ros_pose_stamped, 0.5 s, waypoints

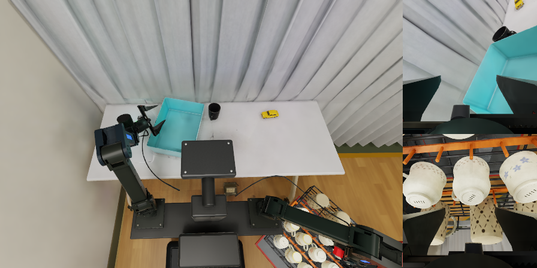R -123 -664 -86, 29 -41 -86, 81 58 0, 76. L 449 231 205, 69 -71 -16, -53 -34 -78, 84. Camera -84 23 993, 47 0 -88, 0 -100 0
right_pose: {position: {x: -0.1229, y: -0.6637, z: -0.0862}, orientation: {x: 0.442, y: 0.858, z: -0.122, w: 0.232}}
right_gripper: {position: 0.0757}
left_pose: {position: {x: 0.4493, y: 0.2309, z: 0.2049}, orientation: {x: -0.500, y: 0.574, z: -0.647, w: 0.034}}
left_gripper: {position: 0.0843}

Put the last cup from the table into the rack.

right_pose: {position: {x: -0.1704, y: -0.6514, z: -0.0144}, orientation: {x: 0.489, y: 0.834, z: -0.123, w: 0.225}}
right_gripper: {position: 0.0838}
left_pose: {position: {x: 0.4494, y: 0.2309, z: 0.2052}, orientation: {x: -0.500, y: 0.574, z: -0.648, w: 0.035}}
left_gripper: {position: 0.0844}
